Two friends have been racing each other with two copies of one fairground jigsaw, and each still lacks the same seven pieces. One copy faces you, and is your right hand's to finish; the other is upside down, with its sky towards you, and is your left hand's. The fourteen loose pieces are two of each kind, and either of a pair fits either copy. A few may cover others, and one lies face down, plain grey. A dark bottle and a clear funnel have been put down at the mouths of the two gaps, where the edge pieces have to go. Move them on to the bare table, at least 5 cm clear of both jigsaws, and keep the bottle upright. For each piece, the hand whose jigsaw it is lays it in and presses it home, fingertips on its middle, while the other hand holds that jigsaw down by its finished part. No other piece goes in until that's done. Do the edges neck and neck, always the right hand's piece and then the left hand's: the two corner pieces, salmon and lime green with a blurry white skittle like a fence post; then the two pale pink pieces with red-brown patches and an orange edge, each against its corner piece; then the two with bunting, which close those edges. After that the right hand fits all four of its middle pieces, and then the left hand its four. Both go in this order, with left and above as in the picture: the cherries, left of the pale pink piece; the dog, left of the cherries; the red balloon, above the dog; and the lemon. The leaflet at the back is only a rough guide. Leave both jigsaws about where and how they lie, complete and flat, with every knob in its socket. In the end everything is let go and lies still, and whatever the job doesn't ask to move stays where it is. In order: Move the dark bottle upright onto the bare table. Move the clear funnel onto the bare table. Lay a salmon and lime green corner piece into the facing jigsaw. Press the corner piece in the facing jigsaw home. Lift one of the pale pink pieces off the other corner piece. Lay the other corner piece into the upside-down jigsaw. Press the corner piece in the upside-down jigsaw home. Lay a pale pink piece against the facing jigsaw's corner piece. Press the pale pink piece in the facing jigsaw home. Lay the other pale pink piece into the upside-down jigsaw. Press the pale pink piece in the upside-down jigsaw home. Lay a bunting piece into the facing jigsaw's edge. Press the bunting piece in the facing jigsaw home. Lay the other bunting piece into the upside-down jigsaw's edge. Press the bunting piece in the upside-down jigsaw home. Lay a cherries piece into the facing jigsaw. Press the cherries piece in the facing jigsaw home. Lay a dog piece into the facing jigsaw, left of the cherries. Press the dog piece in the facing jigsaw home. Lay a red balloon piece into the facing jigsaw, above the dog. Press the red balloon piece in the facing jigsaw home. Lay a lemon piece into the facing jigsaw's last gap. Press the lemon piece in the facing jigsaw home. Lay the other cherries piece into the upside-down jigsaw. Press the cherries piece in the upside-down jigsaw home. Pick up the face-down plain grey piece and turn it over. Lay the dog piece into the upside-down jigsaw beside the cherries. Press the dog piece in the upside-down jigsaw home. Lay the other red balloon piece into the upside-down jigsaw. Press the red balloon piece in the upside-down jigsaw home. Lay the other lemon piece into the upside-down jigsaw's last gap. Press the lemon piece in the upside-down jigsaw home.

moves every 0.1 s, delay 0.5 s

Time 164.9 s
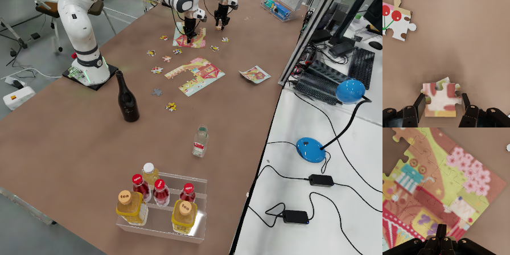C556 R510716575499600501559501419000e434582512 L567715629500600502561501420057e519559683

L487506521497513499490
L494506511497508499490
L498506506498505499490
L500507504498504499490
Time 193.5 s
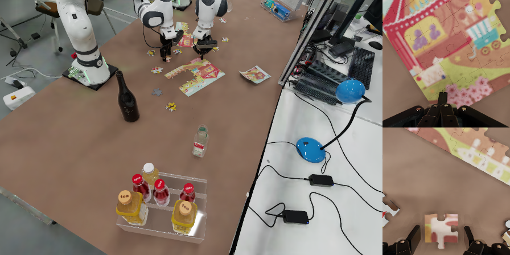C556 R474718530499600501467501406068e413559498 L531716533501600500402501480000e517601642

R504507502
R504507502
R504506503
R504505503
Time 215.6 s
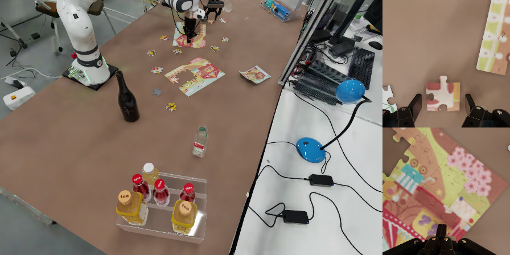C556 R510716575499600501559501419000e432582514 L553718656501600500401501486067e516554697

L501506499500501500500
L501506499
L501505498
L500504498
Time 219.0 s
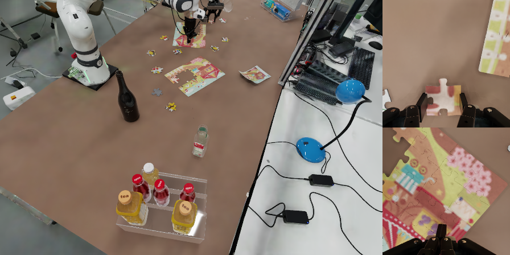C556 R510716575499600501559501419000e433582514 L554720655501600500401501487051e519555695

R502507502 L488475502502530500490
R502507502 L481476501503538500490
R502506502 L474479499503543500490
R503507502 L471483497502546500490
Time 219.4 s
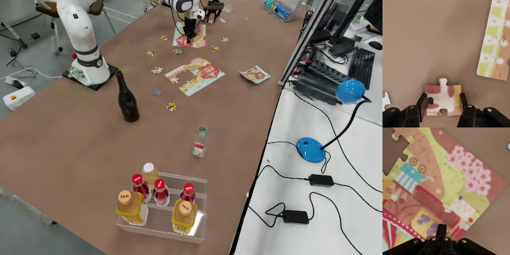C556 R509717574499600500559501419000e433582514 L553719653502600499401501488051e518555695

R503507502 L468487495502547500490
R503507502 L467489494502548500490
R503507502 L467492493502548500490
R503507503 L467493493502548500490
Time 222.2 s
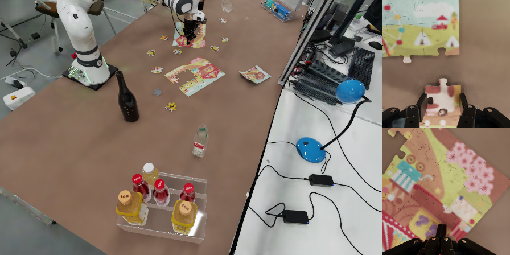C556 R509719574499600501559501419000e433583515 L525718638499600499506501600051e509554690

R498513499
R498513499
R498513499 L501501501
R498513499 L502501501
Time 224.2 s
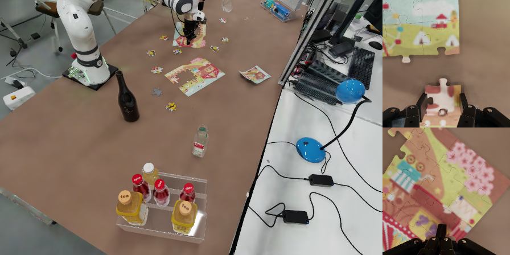C556 R509719574499600501559501419000e433583515 L525719638500600499507501600051e510554689

R498513499
R498513499
R498513499 L500500500500500500514
R498513499
R498513499
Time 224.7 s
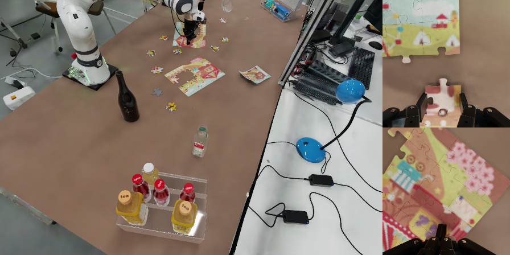C556 R509719574499600501559501419000e433583515 L525719638500600499507501600051e510554689

R498513499 L500500500500500500496
R498513499 L500500500500500500488
R498513499 L500500500500500500488
R498513499
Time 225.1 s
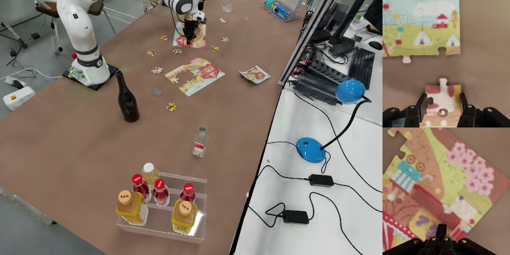C556 R509719574499600501559501419000e433583515 L525719638500600499507501600053e510554689

R498513499
R498513499
R498513499
R498513499 L500497500500500500505
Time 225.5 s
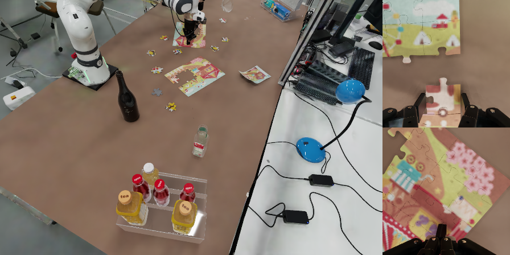C556 R509719574499600501559501419000e433583515 L525719638500600499507501600054e510554689

R498513499 L500493500500500500505
R498513499 L500491501500500500460
R498513499 L500488502500500500460
R498513499 L502490505500501500460
R498513499 L504492507501502500460
R498513499 L504495510502502500464
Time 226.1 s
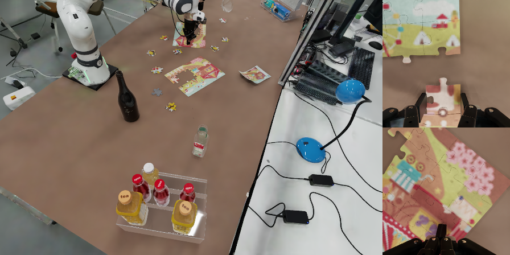C556 R509719574499600501559501419000e433583515 L525719638500600499507501600055e510554689

R498513499 L504497511502502500473
R498513499 L503498511502501500483
R498513499 L503500510502502500492
R498513499 L503500510
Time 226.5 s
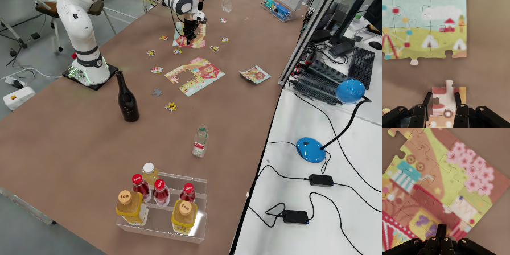C556 R509719574499600501559501419000e433583515 L524718636500600498506502600031e509554689

R498513499 L503501510
R498513499 L503502510
R498513499 L502503510
R498513499 L501503509
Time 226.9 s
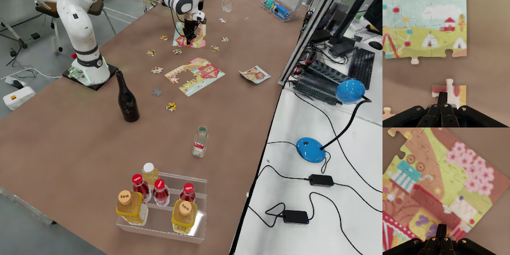C556 R509719574499600501559501419000e433583515 L524718636500600497506503600000e509554689

R498513499 L500503508
R498513499 L499503507
R498513499 L499503506
R498513499 L498504506
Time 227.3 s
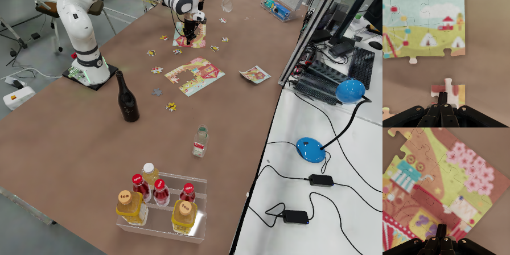C556 R509719574499600501559501419000e433583515 L524718636500600498507502600000e509554689

R498513499 L497505507
R498513499 L497507508
R498513499 L496508509
R498513499 L496508509
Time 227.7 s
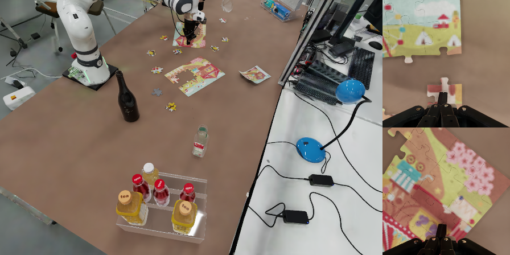C556 R509719574499600501559501419000e433583515 L525719637500600499508501600000e510554689

R498513499 L496508509
R498513499 L496508509
R498513499 L496508509
R498513499 L496508509
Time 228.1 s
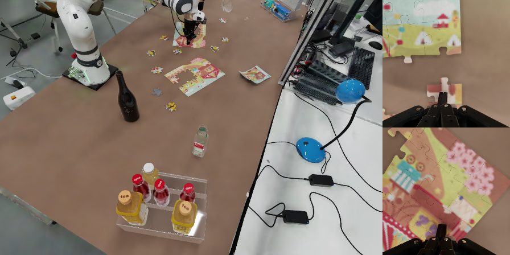C556 R509719574499600501559501419000e433583515 L525719637501600498508502600000e510554689

R498513499 L496508509
R498513499 L496508509
R498513499 L496508509
R499504500 L496508509
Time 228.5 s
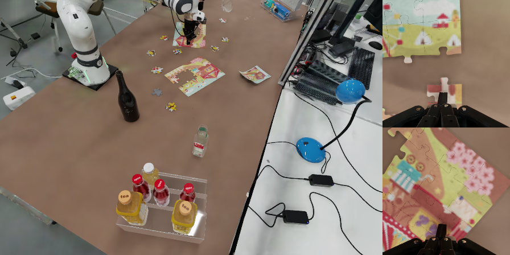C556 R509719574499600501559501419000e433583515 L525719637501600498508502600000e510554689

R500495500 L496508509
R500491500500499499500 L496508509
R499486500500498499500 L496508509
R496482495500488500540 L496508509
R492478491500479500540 L496508509
R484479481500467500540 L496508509
R477481472499458501540 L496508509
R472484467499453501540 L496508509
R470487465500451501537 L496508509
R470489465500450500528 L496508509
R470491465500449500519 L496508509
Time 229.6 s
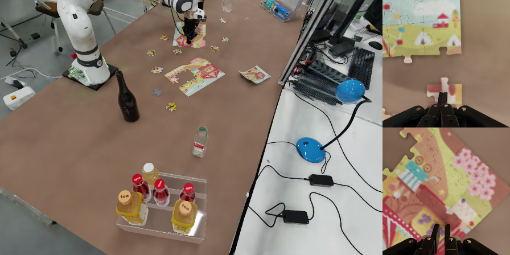C556 R509716574500600501569501427016e433581513 L525719637501600498508502600000e510554689

R470493466500449500510 L496508509
R470494467500449500500 L496508509
R474496469501455499500 L496508509
R477498472501460499500 L496508509
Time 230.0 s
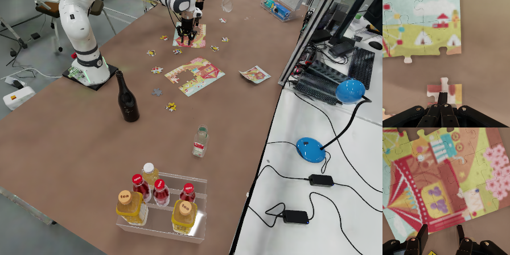C556 R504714567499600500594501465051e432576506 L525719637501600498508502600000e510554689

R483501478500473499500 L496508509
R488504484500484499500 L496508509
R493505491500492499500 L496508509
R496505495500495499500 L496508509
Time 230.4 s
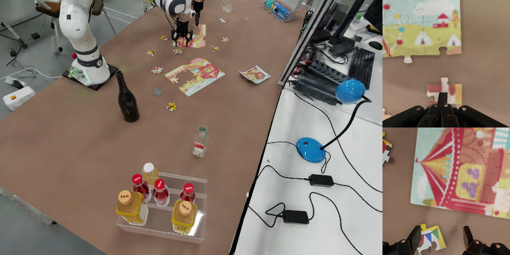C556 R496714558498600499599502515066e430571500 L525719637501600498508502600000e510554689

R499504496501497499500 L496508509
R501504497 L496508509
R502503497 L496508509
R503502496 L496508509
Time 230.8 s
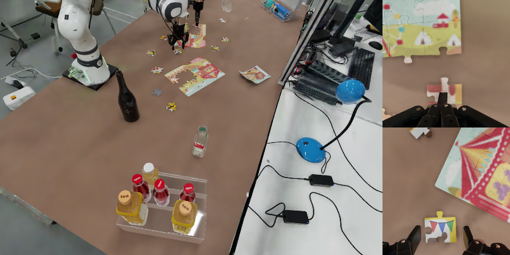C556 R491716553498600499592502540066e429569496 L525719637501600498508502600000e510554689

R503501496 L496508509
R504500496 L496508509
R503500496 L496508509
R502500498 L496508509
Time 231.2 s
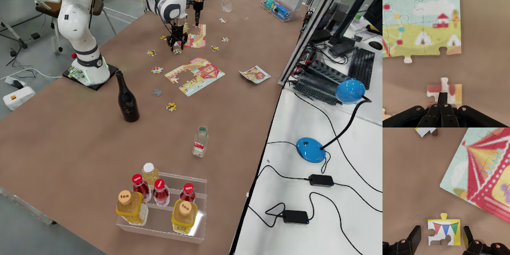C556 R490718552499600499591501542066e429569496 L525719637501600498508502600000e510554689

L496508509
L496508509
L496508509
L496508509
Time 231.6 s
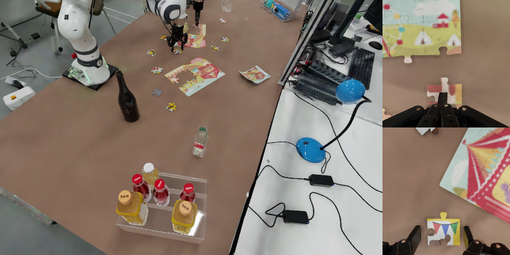C556 R491718552499600500590501543066e429569496 L525719637501600498508502600000e510554689

L496508509
L496508509
L496508509
L496508509
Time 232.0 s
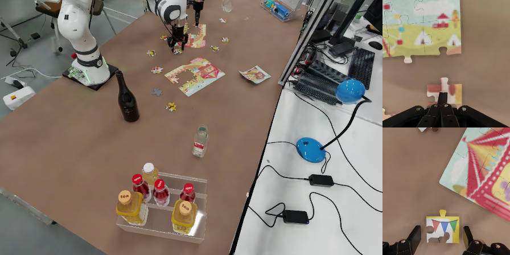C556 R491718551499600500590501543066e429569496 L525719637501600498508502600000e510554689

L496508509
L496508509
R499501501 L496508509
R499502500 L496508509
R500504500 L496508509
R500505499 L496508509
R501506500 L496508509
R501507500 L496508509
R501506500 L496508509
R502505500 L496508509
R502504500 L496508509
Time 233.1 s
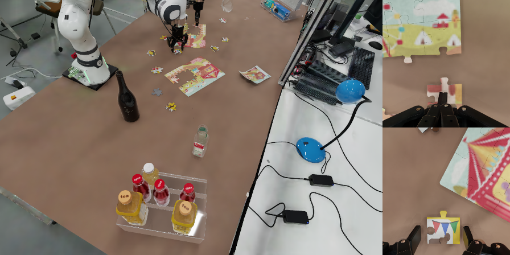C556 R491719551499600500590501543066e429569496 L525719637501600498508502600000e510554689

R502503501 L496508509
R502502501 L496508509
R502502501 L496508509
R502502501 L496508509
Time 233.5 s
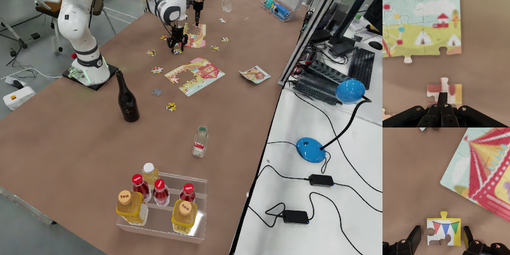C556 R491720551499600500590501543066e430570496 L525719637501600498508502600000e510554689

R502502500 L496508509
R502501500 L496508509
R503501500 L496508509
R503500501 L496508509
R502500501 L496508509
L496508509
L496508509
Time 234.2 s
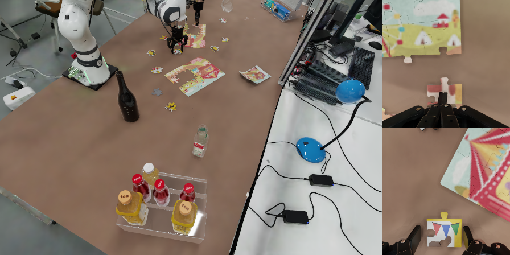C556 R490720551499600500590501543066e430570496 L525719637501600498508502600000e510554689

L496508509
L496508509
L496508509
R500499499499500500495 L496508509
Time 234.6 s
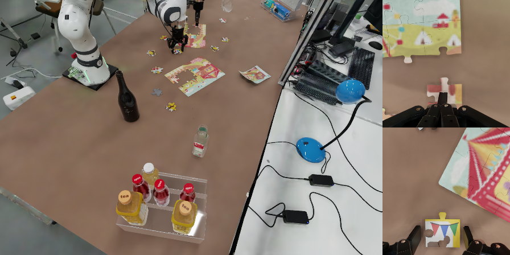C556 R491721552499600500590501543066e430571497 L525719637501600498508502600000e510554689

R500499499499500500495 L496508509
L496508509
L496508509
R499500499499501501495 L496508509
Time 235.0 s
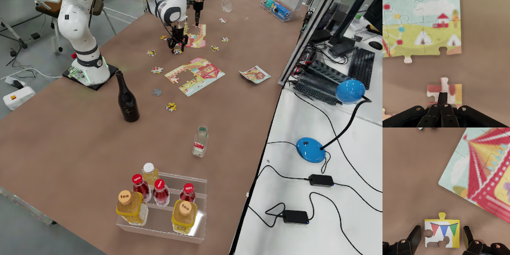C556 R491721552499600500590500544066e430571497 L525719637501600498508502600000e510554689

R499500499499501501495 L496508509
L496508509
L496508509
R499501499500500500495 L496508509
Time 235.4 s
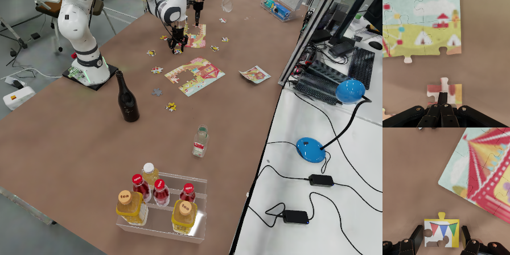C556 R491721552500600500590500544061e430571497 L525719637501600498508502600000e510554689

R499501500500500500495 L496508509
R499501500500500500489 L496508509
R500501500500500500492 L496508509
R500501500501500500493 L496508509
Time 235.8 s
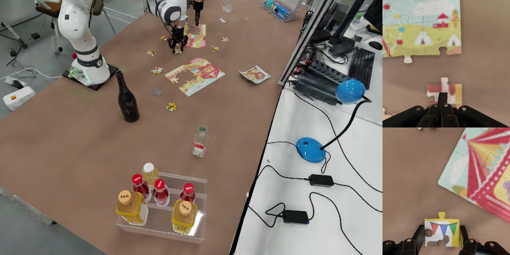C556 R491720551499600499590501543056e430571497 L525719637501600498508502600000e510554689

R500501500501500500493 L496508509
L496508509
L496508509
L496508509
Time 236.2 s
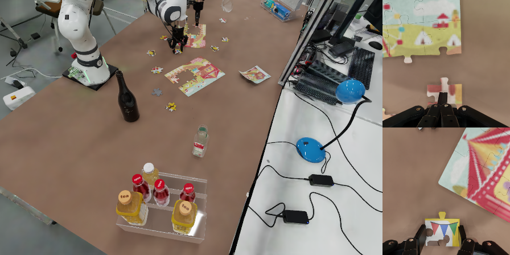C556 R491720551499600499590501543051e430570497 L525719637501600498508502600000e510554689

L496508509
L496508509
L496508509
L496508509
L496508509
R500499500501500500460 L498502505
R500497500 L500495501
R500492500501501500490 L500490501502498501500
R500487500501503500490 L500486502
R500478496500512500490 L503476495502493500500
R499470492500521500490 L505467488502487500500
R499466480501532500490 L508467469502479499500
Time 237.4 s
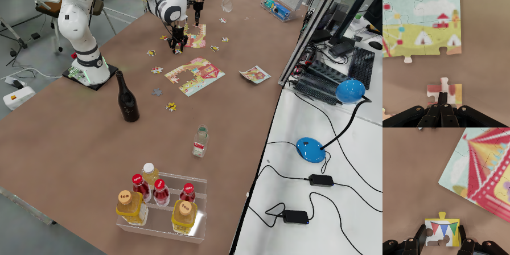C556 R491720551499600499590501543051e430570497 L525719637501600497508503600000e509554689

R498466468501539500490 L508470452502473499500
R496472456501544500490 L507480439502466500500
R493477449500547500490 L506489432503464501500
R492483447501549500490 L504498428503462502500
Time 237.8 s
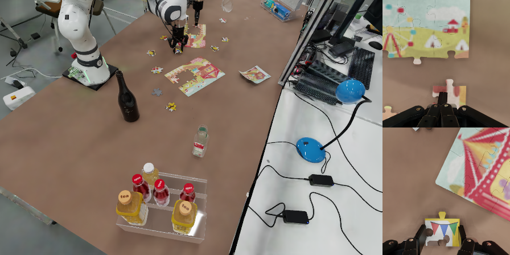C556 R492719551499600499593501538051e429570497 L524716634499600497501503600000e508554690

R491487449501549500490 L502504425503462503500
R492489451502549499490 L503508424503462503500
R494491452502549498490 L505509423504462503500
R495492453502549498490 L506509423504461502500
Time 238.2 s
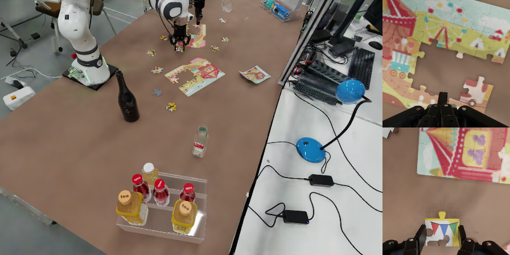C556 R494712544500600499600500500051e425565494 L526707620502600496473504596000e505553691

R495492453502549498490 L506508422504461502500
R495492454502549497490 L506507422503462501500
R496492454502549497490 L506507421503462501500
R495492454502549497490 L506507421503462501500
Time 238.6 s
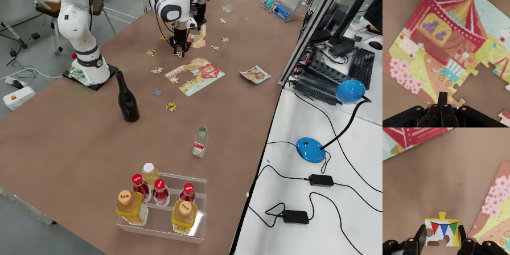C556 R495710528498600498587501451051e420562491 L527706597502600496438504578000e510558681

R496493455503550497490 L506506420503461502500
R496493455503550497490 L505508420502461502500
R496493455503549497490 L504509420502462503500
R496494455502549498490 L503513429502467503500
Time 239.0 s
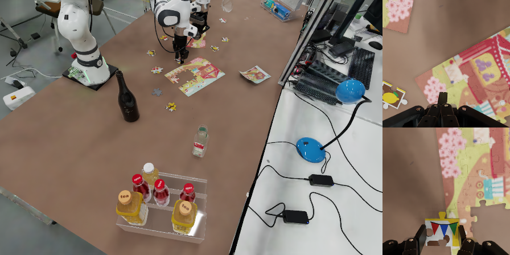C556 R495710513498600498553499415051e418560488 L528706574502600497412503548000e513567667

R496495455502549498490 L502517437502472503500
R497497456502549498490 L501520456502481503500
R497499457502549497490 L501521472501489503500
R497505464502543497490 L500518485501494504500
